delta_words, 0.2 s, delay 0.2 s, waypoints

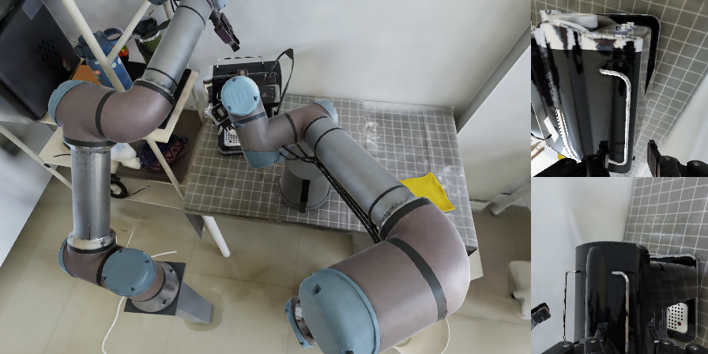R -79 681 655, -5 72 69, 5 69 -72, 42. L -119 682 888, 52 83 -22, -7 30 95, 42. Camera 1030, -3 87 49, 100 3 0

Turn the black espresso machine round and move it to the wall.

R right 1 down 33 away 27 tipaway 0 close 14 L right 19 down 29 near 6 tipnear 5 tipright 2 close 14
